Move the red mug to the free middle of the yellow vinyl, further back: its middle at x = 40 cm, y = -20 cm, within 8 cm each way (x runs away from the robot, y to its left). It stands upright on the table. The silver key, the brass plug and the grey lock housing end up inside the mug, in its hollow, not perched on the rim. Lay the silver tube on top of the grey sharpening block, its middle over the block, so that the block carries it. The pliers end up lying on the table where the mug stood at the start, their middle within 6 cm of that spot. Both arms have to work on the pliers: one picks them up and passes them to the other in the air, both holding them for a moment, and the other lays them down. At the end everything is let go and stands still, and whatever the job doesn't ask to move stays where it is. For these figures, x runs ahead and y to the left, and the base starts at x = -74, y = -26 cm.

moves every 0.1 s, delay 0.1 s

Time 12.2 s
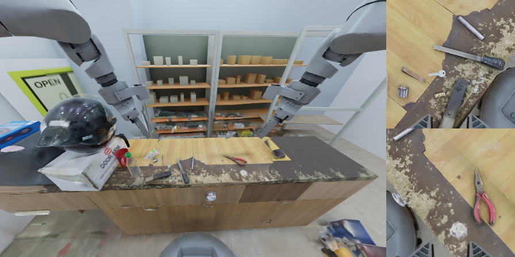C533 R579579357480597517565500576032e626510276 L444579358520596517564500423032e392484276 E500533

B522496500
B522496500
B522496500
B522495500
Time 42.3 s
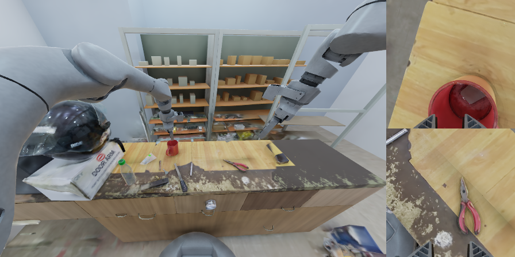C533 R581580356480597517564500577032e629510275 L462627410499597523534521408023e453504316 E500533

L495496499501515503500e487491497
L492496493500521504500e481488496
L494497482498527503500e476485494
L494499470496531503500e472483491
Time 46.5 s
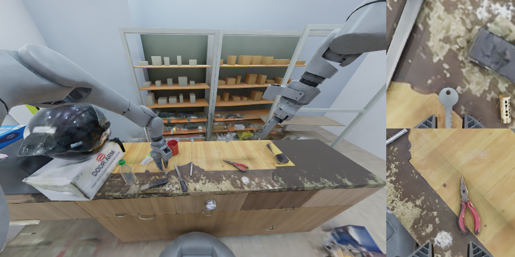C533 R581580356480597517564500577032e629510275 L453655366500600499433500426023e433505314 E500533

L500507501e497505501
L500506501e497505501
L499507499
L499507500
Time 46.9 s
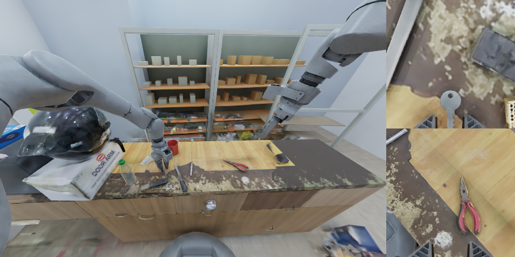C533 R581580356480597517564500577032e629510275 L454657366500600499432500426023e432507315 E500533

L500507501
L500507501
L501506501
L500506501
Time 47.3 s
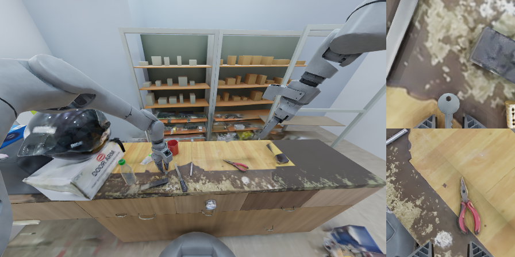C533 R581580356480597517564500577032e629510275 L453659366500600499433500426023e433508315 E500533

L500506501
L499505500
L499504500
L499503500
L500502500
L500502500
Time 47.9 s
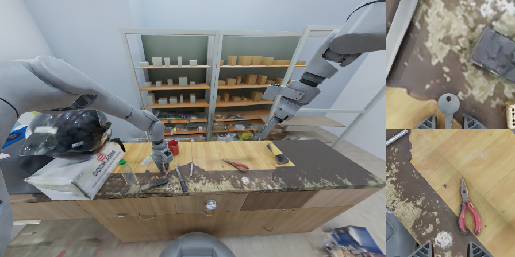C532 R581579356480596517564500577032e629510275 L454659366500600500432500426023e433509315 E500533

L499503500
L499503500
L500504500
L499504500
L499504500
L499504500
L500504500
L500505500
L499504500
L499504500
L499504500
L499503500
L499503500
L499502500
L499502500
L499503500
L499503500
L499504500
L499504500
L499505500500500500495
L499505500500500500495
L499504500500500500495
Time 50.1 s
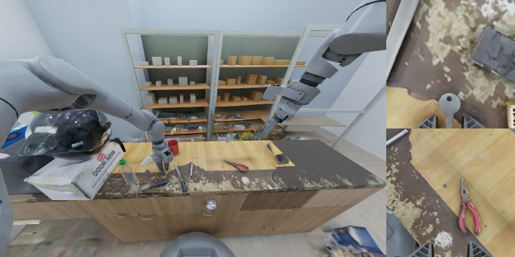C533 R581579356480597517564500577032e629510275 L454659366500600500432500426020e433509315 E500533

L498502500500500500495
L498502500500500500495
L499502500500499500495
L499502500500500500495
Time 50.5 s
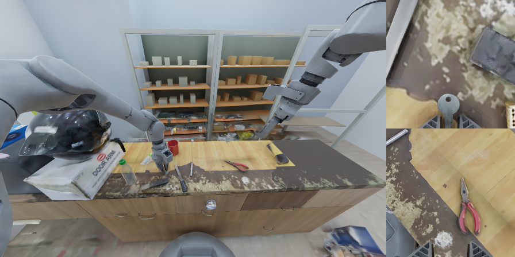C533 R581579356480597517564500577032e629510275 L454659366500600500432500426014e432509315 E500533

L499502500500500500495
L498501501500500500495
L499500501500500500495
L499501500500499500495
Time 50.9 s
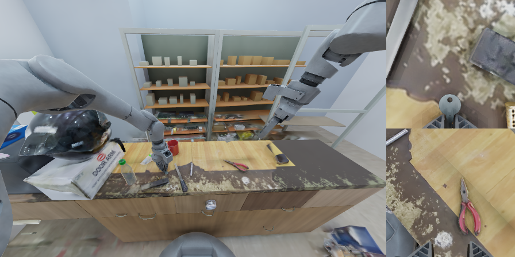C533 R581579356480597517564500577032e629510275 L454660366501600500432500426006e432509315 E500533

L499501501500499500495
L499501501500500500495
L499501500500500500507
L499502500
L500503500
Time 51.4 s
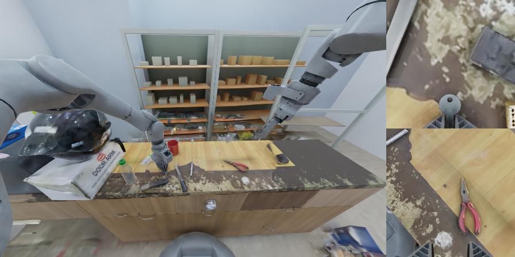C533 R581579356480597517564500577032e629510275 L454660366501600500432500426006e432508315 E500533

L500505500
L500500500
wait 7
L500489500
L500476500
L502467511502503501500
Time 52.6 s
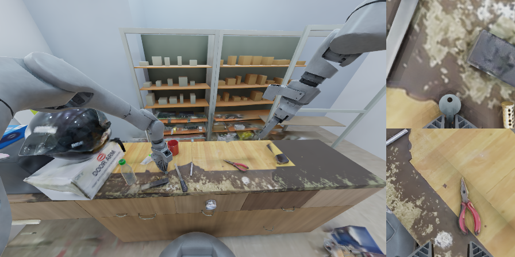C533 R581580356480597517564500577032e629510275 L454657365501600500433500426006e432506314 E500533

L503464519503507502500
L506468528505512502500
L508472536507515502500
L509475537507516502500
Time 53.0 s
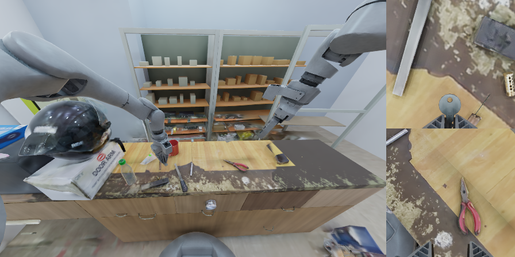C533 R581580356480597517564500577032e629510275 L454644373498600505425502434006e433500312 E500533

L510476537507517502500
L510476537507517503500
L510476537507516503500
L510476537507516502500
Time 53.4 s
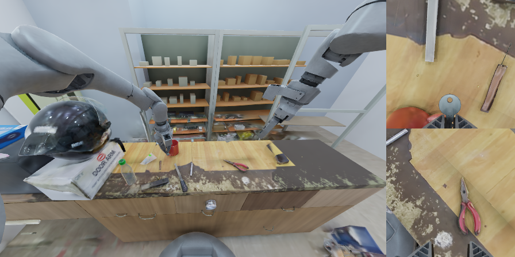C533 R581580356480597517564500577032e629510275 L457635387496599515412504453006e438498313 E500533

L510477537507516502500
L510478536506516503500
L510479535506517503500
L510479534506517503500
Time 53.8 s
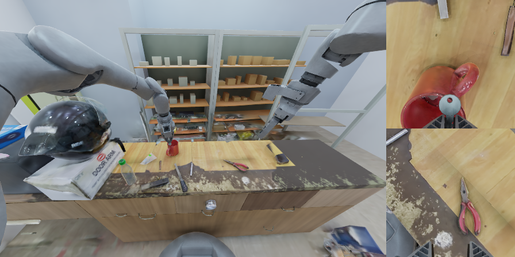C533 R581580356480597517564500577032e629510275 L460625403497597526403504474006e443498314 E500533

L510479533506516502500
L507489520504509501500
L503498505501503500500
L502502500
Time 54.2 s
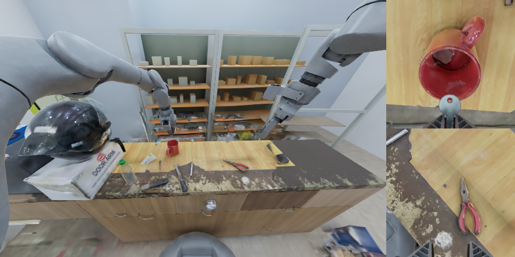C533 R581580356480597517564500577032e629510275 L462618413499594533400503491006e448500315 E500533

hold
hold
L501507500
L502513501
L502517501
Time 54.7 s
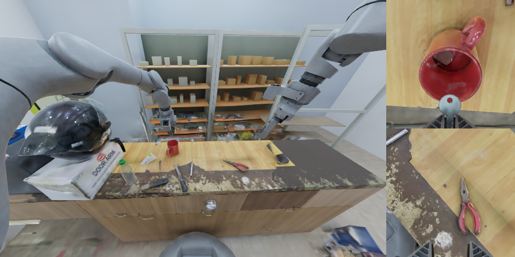C533 R581580356480597517564500577032e629510275 L462619413500595533400503491006e448501315 E500533

L501517502
L500517502
L500517502499500501500
L499512501
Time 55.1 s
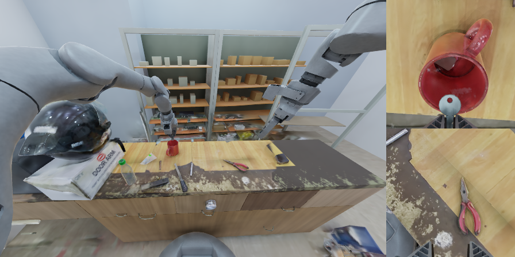C533 R581580356480597517564500577032e629510275 L463625413500595533400503491006e449504316 E500533

L500513499
L499515500
L499517501
L499517501
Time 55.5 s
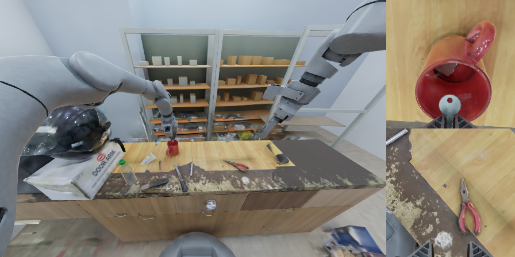C533 R581580356480597517564500577032e629510275 L463630413499595532400502491006e450508317 E500533

L499517501
L499517501
L499512501
L499512501
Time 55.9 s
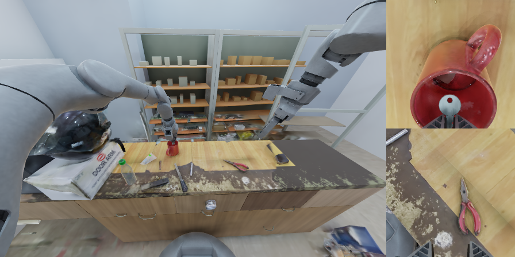C533 R581580356480597517564500577032e629510275 L463636413499595532400502491006e451511318 E500533

L498514501
L498518500
L498520498
L499519499
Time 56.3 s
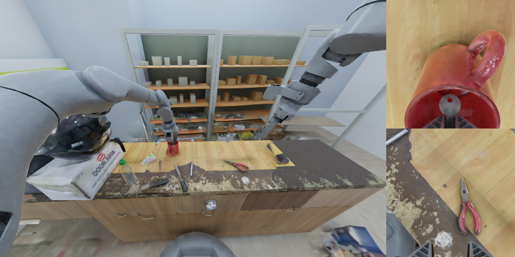C533 R581580356480597517564500577032e629510275 L463640414499595532400502491007e451514319 E500533

L499517501
L499512501
L499509500
L498507501
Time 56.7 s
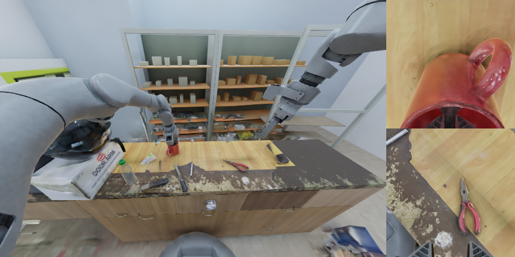C533 R581580356480597517564500577032e629510275 L463645413499595532400502491007e452518319 E500533

L498505501
L499503501
L499502501500500501514
L499502501500500500505
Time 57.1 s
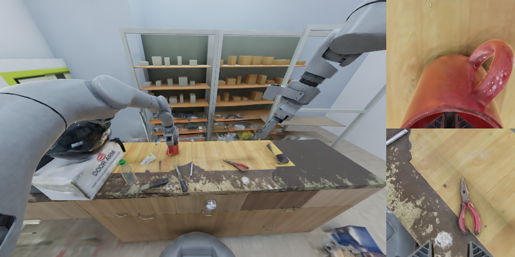C533 R581580356480597517564500577032e629510275 L463647413499595532400502491008e453519320 E500533

L499502501
L499502500
L498502500
hold
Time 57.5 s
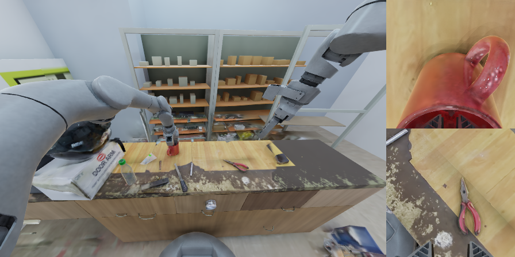C533 R581580356480597517564500577032e629510275 L463647414500595532400502491012e453519320 E500533

hold
L500481500
L500461500
L501447502501500500519
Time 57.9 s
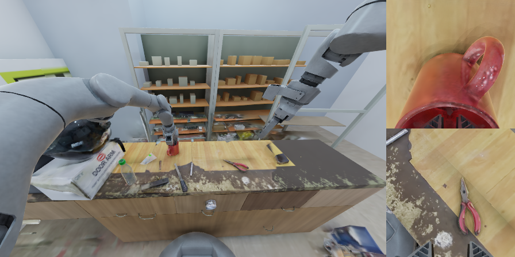C533 R581580356480597517564500577032e629510275 L462643413499595531400502491012e452516319 E500533

L502446503501500500519
L503466502501500499512
L503486502
L503497501
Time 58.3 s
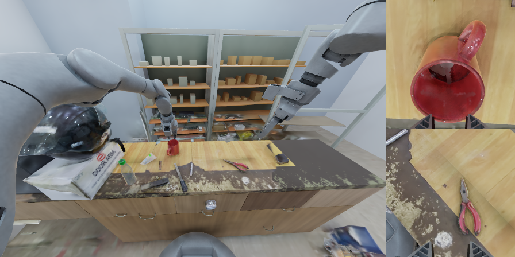C533 R581580356480597517564500577032e629510275 L462628413499595532400501491029e450506317 E500533

L503498502
L503498502
L503499501
L503499501
L502499501
hold
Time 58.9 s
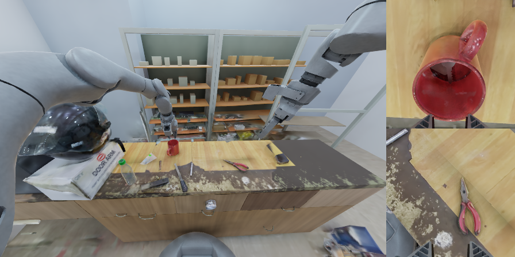C533 R581580356480597517564500577032e629510275 L463627413499595532400502491029e449506317 E500533

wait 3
L494502496498498500500e498501501
L480505484495492499500e489499500
L461510465490485498500e475496498
L449511448486479497500e463493495
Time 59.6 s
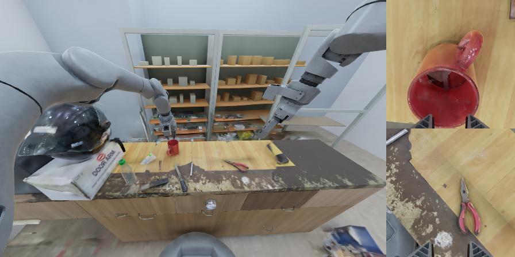C533 R581580356480597517564500577032e629510275 L459628409499596527401503484029e446505316 E500533

L448509434482476495500e456493492
L456507424479476493500e454495489
L468503420479478492500e455496486
L480499425480482491500e459496485
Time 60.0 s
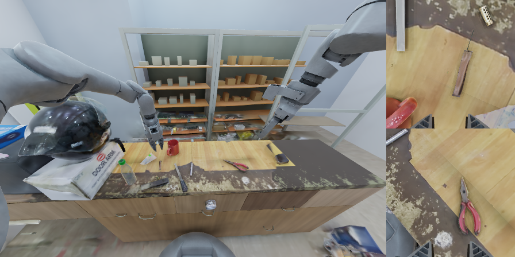C533 R581580356480597517564500577032e629510275 L442631381502600502412503452029e431503313 E500533

L489496440484486492500e468498487
L494497461490492495500e480500491
L497499483496497498500e491500496
L498500496
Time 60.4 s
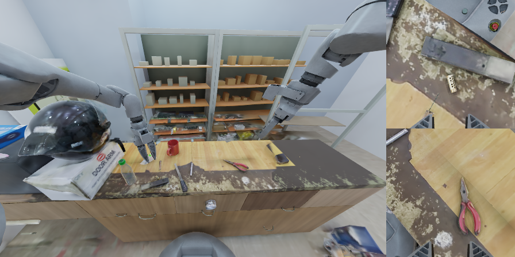C533 R581580356480597517564500577032e629510275 L439630361513598485421501438029e420502308 E500533

L498502498
L498502498
L498502498
L498502498
L498501498
L499501499
hold
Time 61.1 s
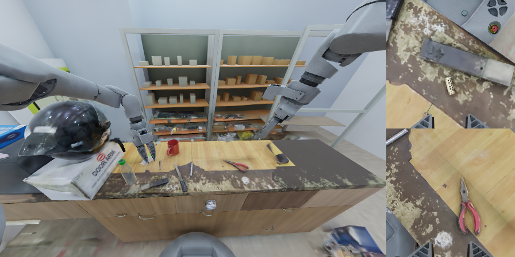C533 R581580356480597517564500577032e629510275 L439630361514598484421501438029e419502308 E500533

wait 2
L501506499
L502512497
L503516495
L504516495499499501500
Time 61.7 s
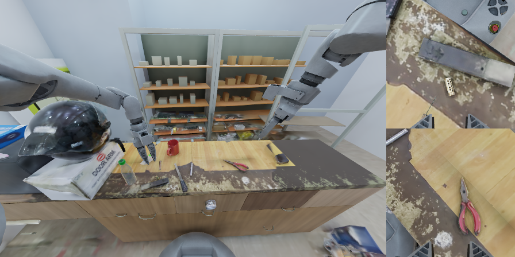C533 R581580356480597517564500577032e629510275 L439632360513598484422501438029e419502308 E500533

L504515495
L505515495
L503512496
L503512496
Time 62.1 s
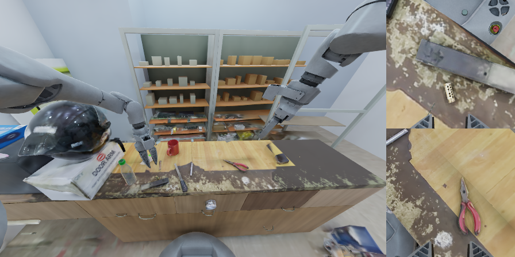C533 R581580356480597517564500577032e629510275 L441637358513598484422500437029e420504309 E500533

L503514496
L504516495
L504516495
L504516495
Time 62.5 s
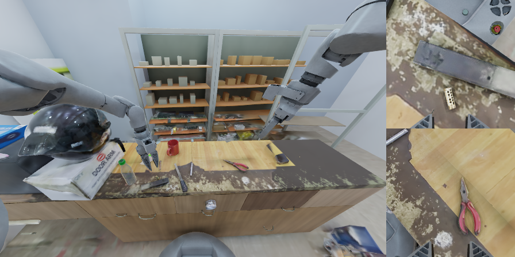C533 R581580356480597517564500577032e629510275 L442642357513598484422500437029e420506310 E500533

L504516495
L503512496
L502512496
L502515497
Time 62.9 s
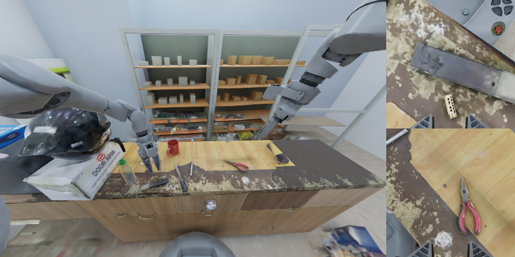C533 R581580356480597517564500577032e629510275 L443647356513598484422500437029e421508311 E500533

L503517496499499500500
L503516496
L503516497
L504516498
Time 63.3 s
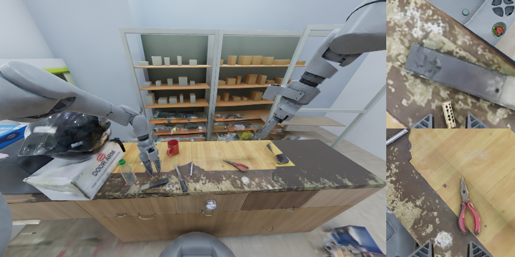C533 R581580356480597517564500577032e629510275 L444653354513598483423499436029e422511312 E500533

L503512498
L502508499
L502507500
L502506500
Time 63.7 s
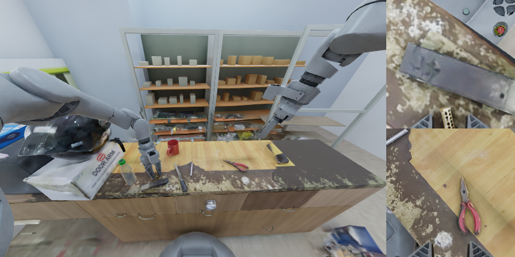C533 R581580356480597517564500577032e629510275 L445657353513598483423499436029e423513313 E500533

L502504501
L502502502501500500471
L502501502501500500471
L502500501500500500488
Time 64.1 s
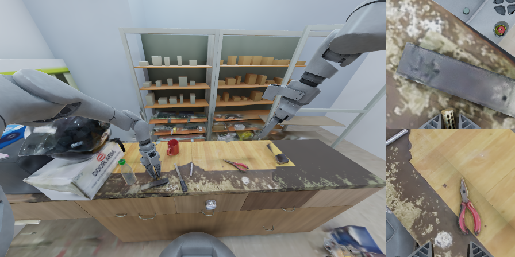C533 R581580356480597517564500577032e629510275 L445659353513598483423499436010e423514313 E500533

L501500501500500500492
L501500501500500499492
L501500501500500499492
L502488503
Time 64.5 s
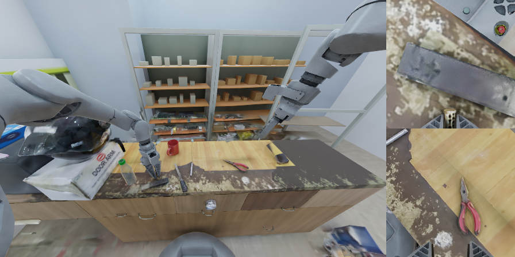C533 R581580356480597517564500577032e629510275 L445659353513598483423499436009e423514313 E500533

L502477504
L507469520505503501492
L511468534509506502492
L513468542511507503492
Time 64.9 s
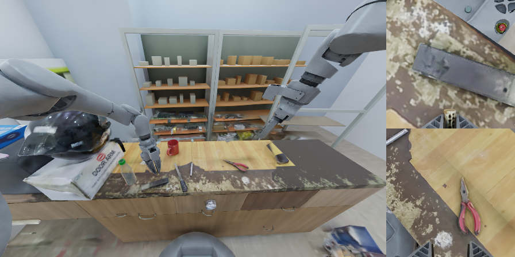C533 R581580356480597517564500577032e629510275 L446650358511598487421501438008e423509312 E500533

L513470543511507504492
L513471544511506504492
L513471545511506503492
L512471545511506503492
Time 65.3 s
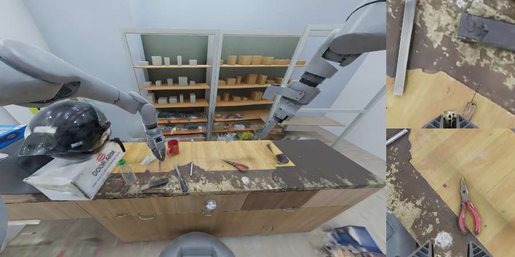C533 R581580356480597517564500577032e629510275 L452639374506600500416505446008e429502312 E500533

L512471544511506503492
L513471543510507503492
L513471543510507504492
L513471543510507504492
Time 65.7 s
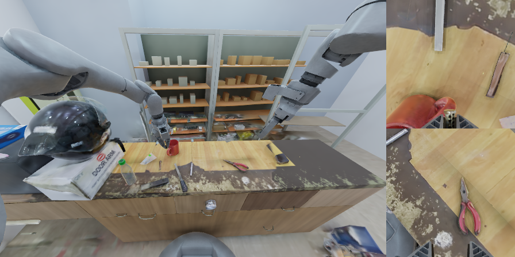C533 R581580356480597517564500577032e629510275 L456628392502599515411509454008e435499312 E500533

L513471543511506503492
L513472542511506503492
L513471542510506503492
L509482526506504502492
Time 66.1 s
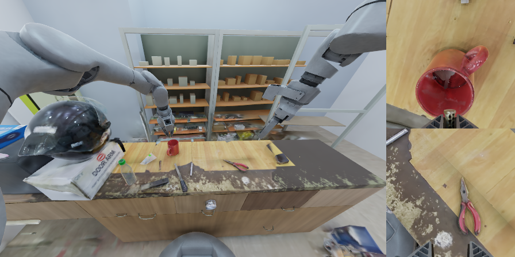C533 R581580356480597517564500577032e629510275 L461616409499596529407510464008e441497313 E500533

L503496508
hold
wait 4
L500507500
L500513501
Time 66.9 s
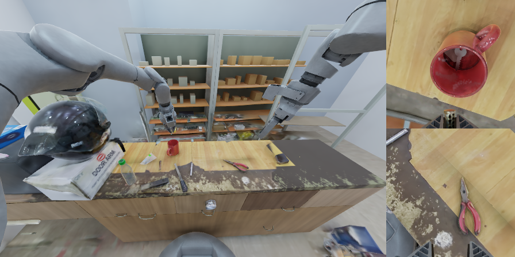C533 R581580356480597517564500577032e629510275 L463614413499595532406511466008e444498313 E500533

L500516501
L500516501
L499516502
L499516502
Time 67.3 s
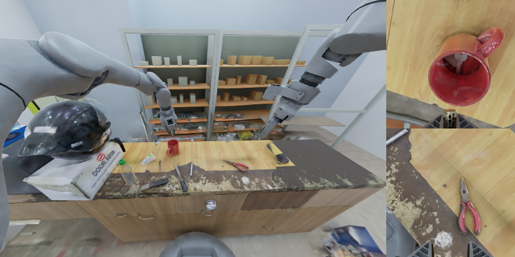C533 R581580356480597517564500577032e629510275 L463619413499595532406511467008e445500315 E500533

L499516502
L499510501
L499511501
L499513501
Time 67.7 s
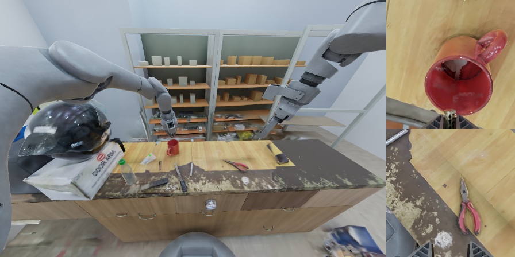C533 R581580356480597517564500577032e629510275 L463624413499595532406511467008e445503316 E500533

L499516501
L499516501
L499516501
L499516501
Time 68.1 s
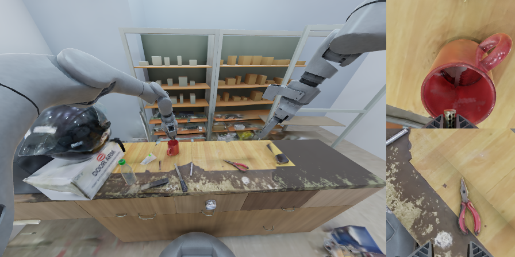C533 R581580356480597517564500577032e629510275 L463630413499595532406511467008e446506317 E500533

L499516502500501500492
L499511502
L499511500
L499513500
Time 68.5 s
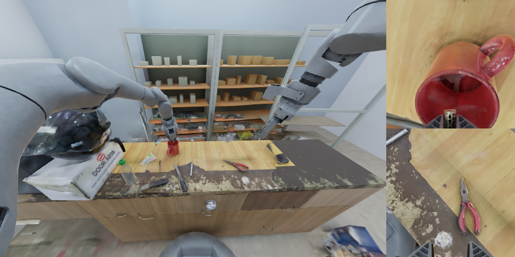C533 R581580356480597517564500577032e629510275 L463635414500595532406511468008e447510318 E500533

L499516500
L499517501
L499517501
L498516500
